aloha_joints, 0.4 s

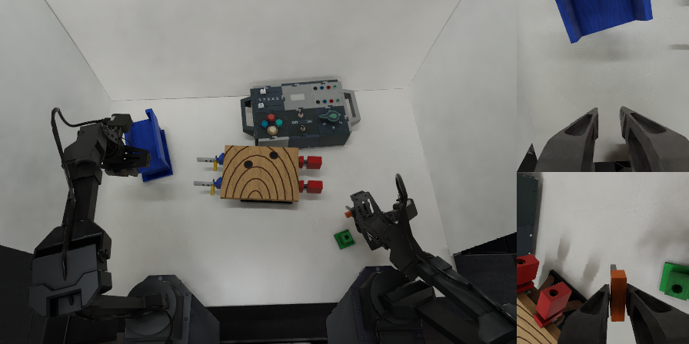R joints 18 -29 74 -28 15 112, 223 -242 132, 52 7 -85, -79 -35 -51, 12. L joints 11 -1 21 -1 70 16, 329 363 216, 0 0 -100, -8 -100 0, 18. Camera -20 32 1017, 39 -1 -92, -4 -100 -1
[0.200, -0.025, 0.363, -0.009, 1.218, 0.276, 0.27, 0.310, -0.498, 1.283, -0.487, 0.268, 1.962, 0.18]

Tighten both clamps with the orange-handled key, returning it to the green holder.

[0.200, -0.025, 0.363, -0.009, 1.218, 0.276, 0.27, 0.350, -0.483, 1.151, -0.188, 0.669, 1.904, 0.00]
